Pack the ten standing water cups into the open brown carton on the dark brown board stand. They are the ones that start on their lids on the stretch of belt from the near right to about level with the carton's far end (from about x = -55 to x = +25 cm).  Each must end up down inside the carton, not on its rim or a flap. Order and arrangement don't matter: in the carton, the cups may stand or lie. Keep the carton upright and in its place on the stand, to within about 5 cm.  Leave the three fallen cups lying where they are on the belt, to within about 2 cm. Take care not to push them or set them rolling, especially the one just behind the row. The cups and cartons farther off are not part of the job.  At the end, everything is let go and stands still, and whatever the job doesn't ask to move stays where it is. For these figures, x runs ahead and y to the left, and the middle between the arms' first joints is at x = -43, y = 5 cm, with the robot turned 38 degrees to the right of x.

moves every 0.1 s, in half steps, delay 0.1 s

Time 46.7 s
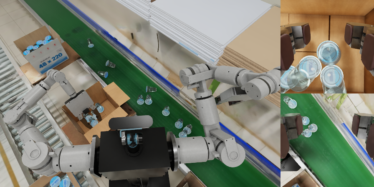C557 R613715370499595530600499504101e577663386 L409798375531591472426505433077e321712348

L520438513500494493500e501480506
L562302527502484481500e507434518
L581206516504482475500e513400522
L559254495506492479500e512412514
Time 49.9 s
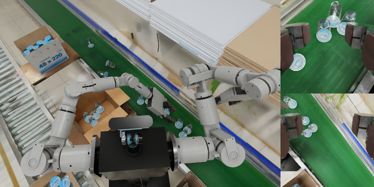C557 R613715370499595530600499504101e577663386 L556785384562578490486498401078e410685375

L588638496504486498500e583574483
L570616480503492500500e572564481
L528552479e530528490
L503512492
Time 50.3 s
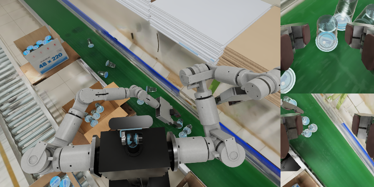C557 R613715370499595530600499504101e577663386 L570807381563577495493500400078e422696372

hold
hold
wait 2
L500498500501498498460
L500498500501498498460
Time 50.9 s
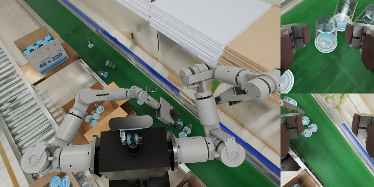C557 R613715370499595530600499504101e577663386 L570807382564577496494500400061e423696372

L498500499500500500468
L502498501500500500472
L502498501500500500484
L500500500500500500493
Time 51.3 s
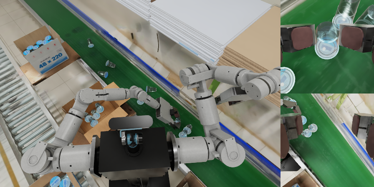C557 R613715370499595530600499504101e577663386 L570807382564577496494500400011e422696372

L500500500500500500495
L501498498500500500495
L500500500500500500495
L491498506502502501495e496496502
L462490517505508506495e485476504
